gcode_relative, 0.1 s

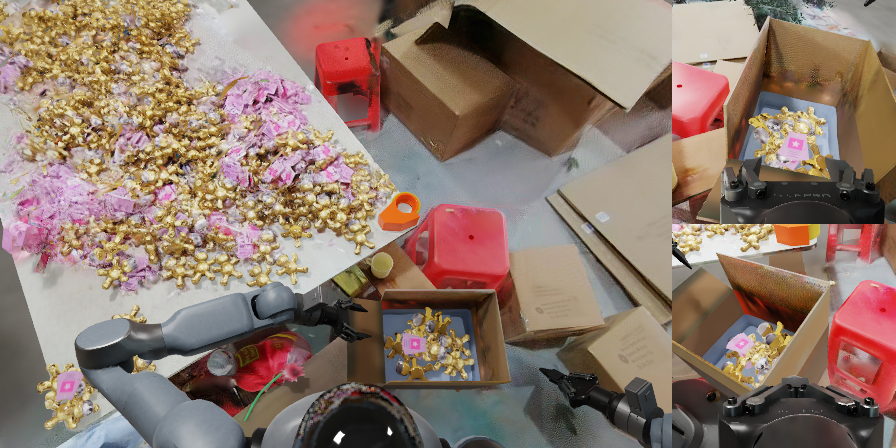R 199 -479 404, 46 46 -75, 57 -81 -15, 0. L 307 -50 334, 1 -77 -64, -97 -16 17, 71. Camera 78 20 1470, 42 2 -91, 5 -100 0

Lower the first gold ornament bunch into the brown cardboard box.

T2 G91 G1 X0.2 Y25.1 Z14.0 A0.1 B0.6 C1.9 S72.3
